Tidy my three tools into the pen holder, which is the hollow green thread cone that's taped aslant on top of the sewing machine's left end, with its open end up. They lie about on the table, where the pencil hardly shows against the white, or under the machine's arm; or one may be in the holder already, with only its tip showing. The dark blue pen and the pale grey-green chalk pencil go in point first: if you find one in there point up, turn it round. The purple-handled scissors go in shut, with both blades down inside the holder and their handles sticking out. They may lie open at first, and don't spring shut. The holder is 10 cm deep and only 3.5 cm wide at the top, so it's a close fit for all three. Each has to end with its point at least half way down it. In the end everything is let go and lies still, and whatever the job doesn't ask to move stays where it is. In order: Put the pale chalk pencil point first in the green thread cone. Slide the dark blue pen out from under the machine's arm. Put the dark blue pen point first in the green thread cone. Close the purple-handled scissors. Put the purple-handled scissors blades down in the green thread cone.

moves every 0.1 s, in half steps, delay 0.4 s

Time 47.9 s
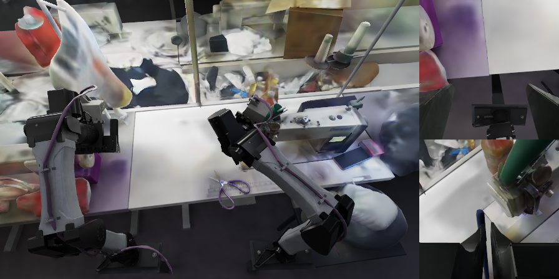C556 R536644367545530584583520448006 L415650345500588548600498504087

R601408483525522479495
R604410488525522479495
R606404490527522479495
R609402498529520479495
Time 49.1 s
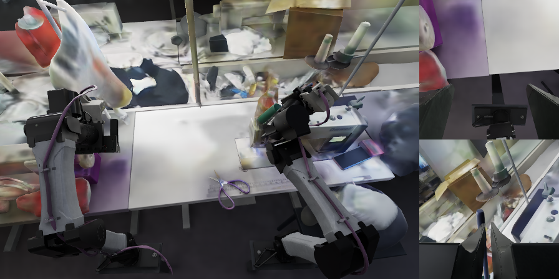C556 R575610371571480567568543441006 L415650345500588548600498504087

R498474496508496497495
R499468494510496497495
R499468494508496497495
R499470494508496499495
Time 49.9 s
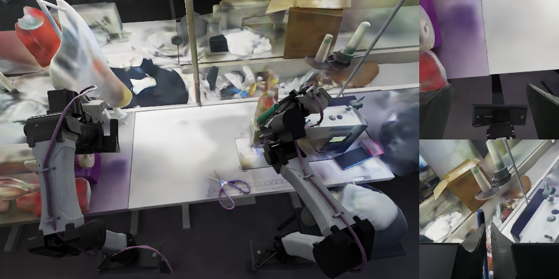C556 R574612372571478567569542441006 L415650345500588548600498504087

R503478492508498503495
R505480491506500503495
R505482493
R505488494
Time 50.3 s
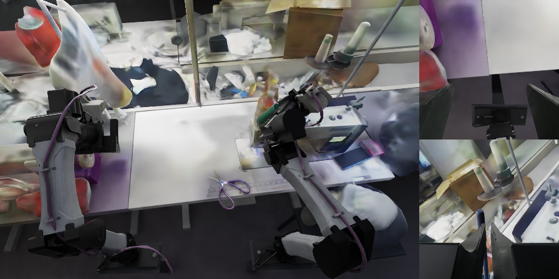C556 R574611372569476569571542443006 L415650345500588548600498504087

R502496498
hold
R502504500
R502504500
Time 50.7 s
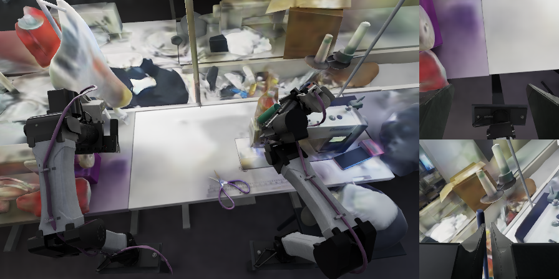C556 R574608371569475568571544445006 L415650345500588548600498504087

hold
hold
hold
R502508500502502498495
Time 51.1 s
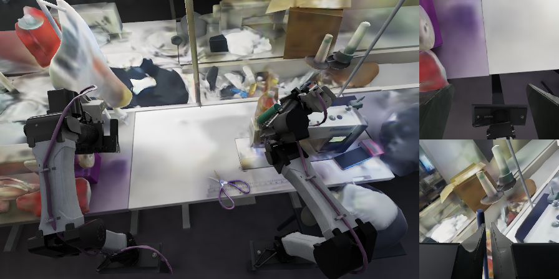C556 R574608371569475568571544444006 L415650345500588548600498504087

R504512502506504497495
R502518502
R499536510489502493495
R494540513485502492495
R496534514487502492495
R497532512489502493495
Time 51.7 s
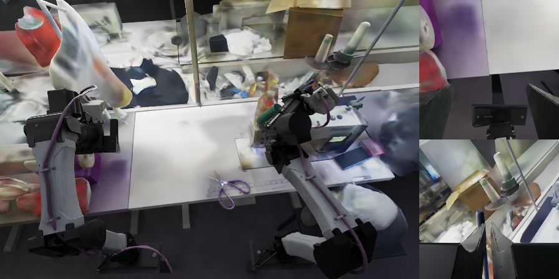C556 R575605369570471565569550448006 L415650345500588548600498504087

R494532513489502495495
R495528511491500495495
R497520508494500497495
R498510504
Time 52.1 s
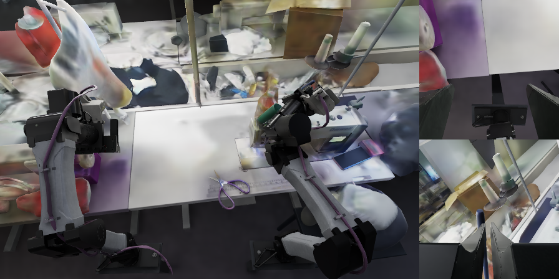C556 R575606370570471566570548447006 L415650345500588548600498504087

hold
hold
hold
hold
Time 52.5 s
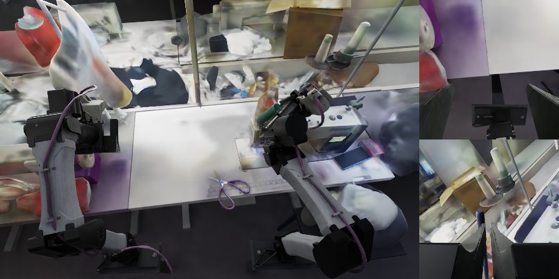C556 R575610371570473566570544444006 L415650345500588548600498504087

R496508502
R491518505
R485534510
R481546512
R474554513
R472558513
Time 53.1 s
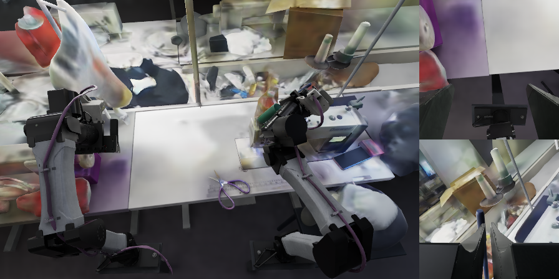C556 R575610371570472566570546445006 L415650345500588548600498504087

R481544508494502499495
R485542508492502499495
R485538506
R483540506
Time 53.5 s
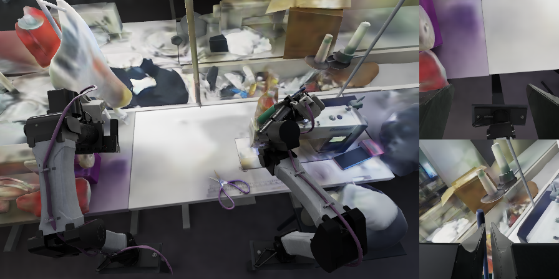C556 R571617373569471566570546446006 L415650345500588548600498504087

R487532507
R489528505
R490522503
R490524503
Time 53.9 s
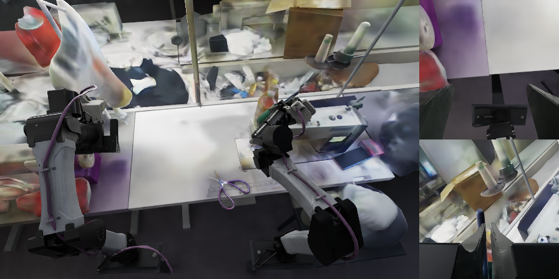C556 R569623375569471566571546446006 L415650345500588548600498504087

R489526505
R489524505
R489524505
R490522503
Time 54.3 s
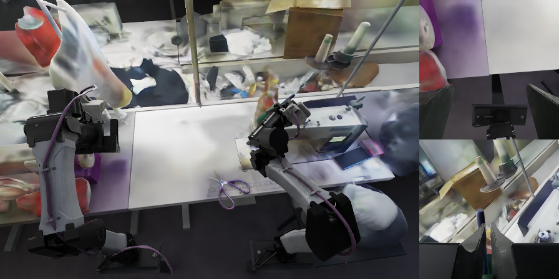C556 R568626376569471566571545445006 L415650345500588548600498504087

R492518501
R494512499
R496508500
R496508500
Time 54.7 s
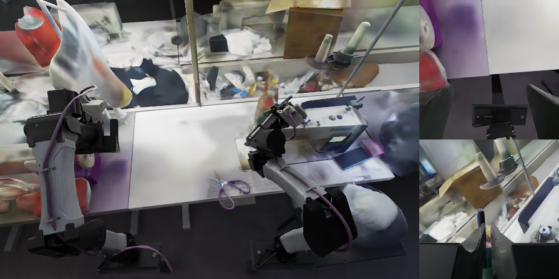C556 R567628376569471566571545445006 L415650345500588548600498504087

R496506500
R496506500
R496506500
R496504500
R496504500
R498502500
